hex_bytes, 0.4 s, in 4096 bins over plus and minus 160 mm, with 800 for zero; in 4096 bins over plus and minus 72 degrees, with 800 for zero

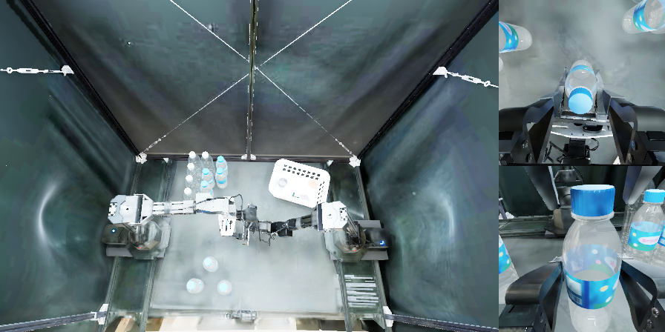R -82 1133 262, -100 1 7, 7 0 100, 49. L -72 1059 263, -1 100 -1, -1 1 100, 48. Camera 1252, 2 90 45, 100 -2 0

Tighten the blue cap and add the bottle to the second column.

8008008008008008008D27FF7F98017F98097FEC19
